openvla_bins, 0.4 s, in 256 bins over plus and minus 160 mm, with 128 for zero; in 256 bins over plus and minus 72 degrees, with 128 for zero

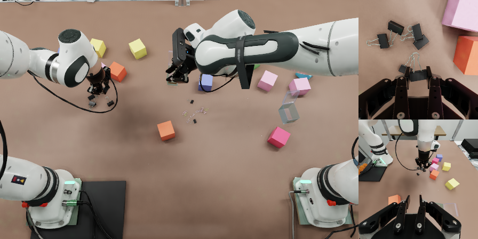R -36 -166 910, -63 31 71, -5 -93 36, 33. L -331 -136 1088, 4 36 93, 46 -83 31, 31. Camera 1036, -1 -35 -94

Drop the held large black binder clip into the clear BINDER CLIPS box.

128 128 128 128 128 128 94 158 124 108 135 158 158 1
